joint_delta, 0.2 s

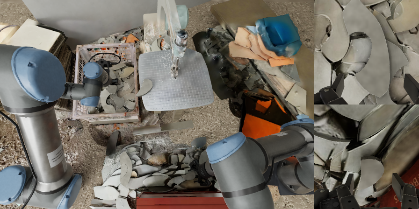R joints 14 -156 -142 51 94 169, 12 -138 81, -17 35 -92, -91 -42 1, 58. L joints -100 -128 -123 -2 93 -9, 535 334 202, 30 -1 -95, -2 -100 0, 84. Camera 1 81 1151, 39 -3 -92, -3 -100 2

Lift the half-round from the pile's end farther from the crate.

R500469516515500500496 L499565492444500499501
